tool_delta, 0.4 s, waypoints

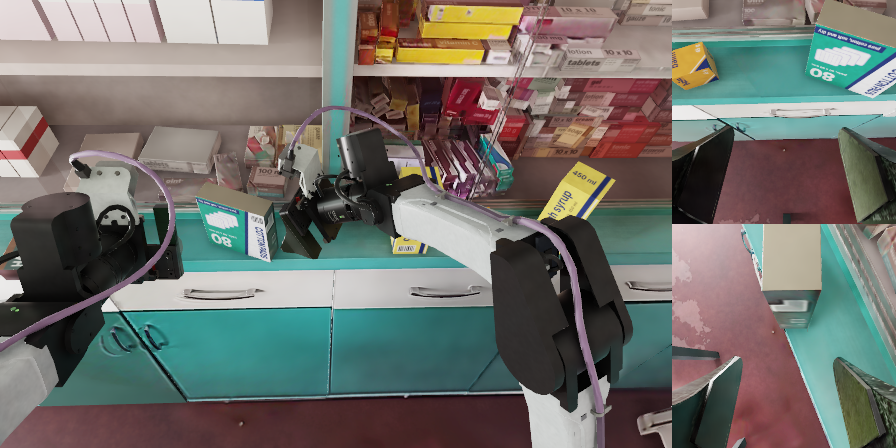R -53 584 459, -81 53 25, 33 6 94, 75. L -260 512 370, -1 44 90, 100 0 1, 86. Camera 1591, 2 78 63, 100 -3 0

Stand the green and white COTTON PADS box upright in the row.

R502511514498503495499 L500500500500500500501
